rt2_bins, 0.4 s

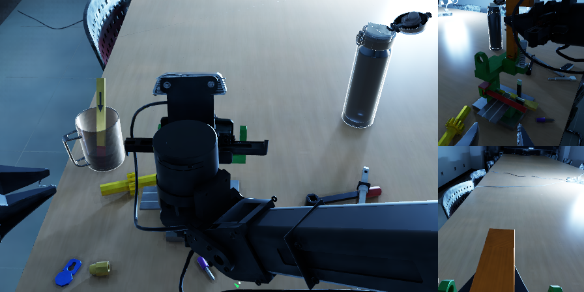R 434 6 231, 100 1 -4, 1 -100 -1, 16. L 327 195 196, 54 -83 -12, -84 -54 -5, 29. Camera -58 -41 600, 75 3 -65, 5 -100 0

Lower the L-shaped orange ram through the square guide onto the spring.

0 128 128 124 128 128 128 255 128 128 128 128 128 128 169
